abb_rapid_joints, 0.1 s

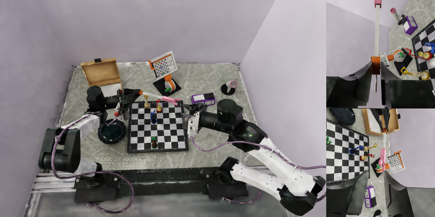R joints 43 45 54 -28 -18 -60, 195 -89 323, 45 84 -30, 63 -6 78, 33. L joints -8 84 37 45 71 69, 339 107 245, 19 -98 0, -37 -7 -93, 15. Camera -173 22 953, 52 -4 -86, -4 -100 2
T_ROB_R: MoveAbsJ [42.8,44.9,54.0,-27.8,-18.3,-59.7], vmax, fine, tool0;
T_ROB_R: g_MoveTo 32.8;
T_ROB_L: MoveAbsJ [-8.2,83.7,37.2,45.3,70.8,69.1], vmax, fine, tool0;
T_ROB_L: g_MoveTo 15.4;

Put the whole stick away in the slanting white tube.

T_ROB_R: MoveAbsJ [47.1,49.5,49.3,-17.7,-8.3,-71.4], vmax, fine, tool0;
T_ROB_R: g_MoveTo 33.2;
T_ROB_L: g_MoveTo 0.0;
